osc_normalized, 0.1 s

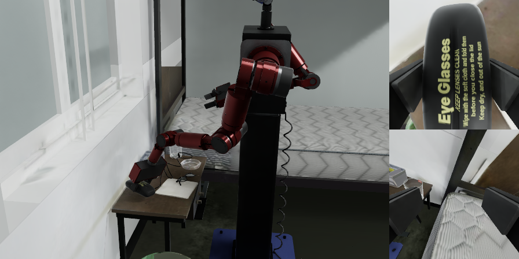R 282 -433 269, 92 -1 -40, 12 -95 30, 78. L 510 174 50, 44 -20 -88, -59 -80 -11, 62. Camera 47 1768 913, 13 -93 -34, -99 -14 0

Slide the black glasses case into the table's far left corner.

[0.000, 0.000, 0.000, 0.000, 0.000, 0.000, -0.99, -0.004, 0.032, 0.002, -0.010, -0.004, 0.053, -0.47]
